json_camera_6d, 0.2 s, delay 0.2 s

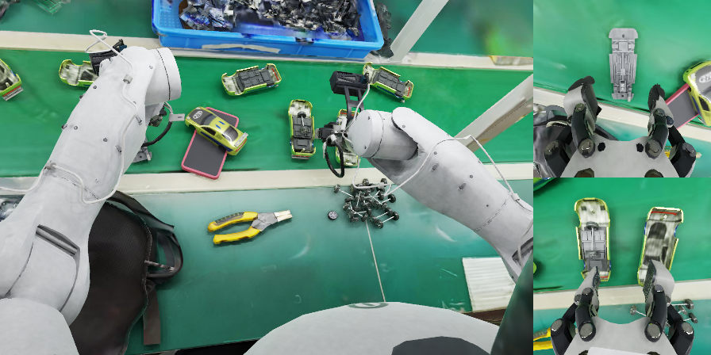R 142 -92 967, -24 -11 97, 97 6 24, 66. L -260 -101 874, -32 16 93, 89 -29 36, 73. Camera 851, 23 -40 -89
{"right": {"position": [0.142, -0.092, 0.967], "rotation": [0.088, -0.992, -0.095, 0.968, 0.063, 0.244], "gripper": 0.066}, "left": {"position": [-0.260, -0.101, 0.874], "rotation": [-0.325, -0.945, 0.047, 0.889, -0.288, 0.355], "gripper": 0.073}}

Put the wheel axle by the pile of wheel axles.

{"right": {"position": [0.101, -0.122, 0.932], "rotation": [0.005, -0.988, 0.154, 0.973, 0.040, 0.226], "gripper": 0.039}, "left": {"position": [-0.260, -0.102, 0.874], "rotation": [-0.326, -0.944, 0.048, 0.889, -0.289, 0.355], "gripper": 0.074}}
